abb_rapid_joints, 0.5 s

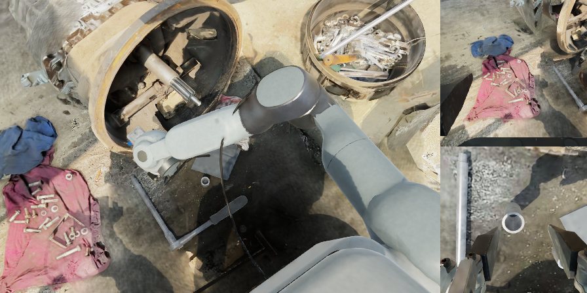R joints 3 83 -82 63 143 -26 50, 458 22 110, 5 0 -100, 17 -99 1, 51. L joints 135 -50 -110 -122 -52 34 52, 302 446 541, 74 -32 -59, -39 -92 1, 101. Camera 154 35 1343, 22 -15 -96, -56 -83 0
T_ROB_R: MoveAbsJ [2.6,83.0,-81.7,63.2,142.5,-26.4,50.5], vmax, fine, tool0;
T_ROB_R: g_MoveTo 51.1;
T_ROB_L: MoveAbsJ [134.8,-50.0,-110.3,-121.7,-51.9,33.7,51.5], vmax, fine, tool0;
T_ROB_L: g_MoveTo 101.4;

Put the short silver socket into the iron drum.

T_ROB_R: MoveAbsJ [-2.1,70.4,-78.4,80.0,140.2,-10.0,56.5], vmax, fine, tool0;
T_ROB_R: g_MoveTo 51.6;
